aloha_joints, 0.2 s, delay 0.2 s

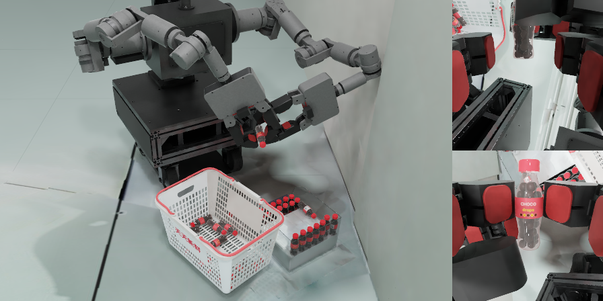R joints 21 102 110 28 11 67 40, 540 44 395, 12 46 -88, -42 -78 -46, 3. L joints -157 -87 103 -31 -83 99 -10, 501 60 420, -18 -92 -36, -4 -36 93, 87. Camera 1719 -737 1317, -73 39 -56, 47 88 0
[-2.748, -1.515, 1.805, -0.547, -1.454, 1.730, -0.170, 0.82, 0.359, 1.778, 1.918, 0.497, 0.185, 1.176, 0.696, 0.03]

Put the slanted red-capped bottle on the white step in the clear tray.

[-2.697, -1.525, 1.811, -0.633, -1.457, 1.711, -0.214, 0.16, 0.347, 1.766, 1.981, 0.506, 0.111, 1.159, 0.714, 0.00]
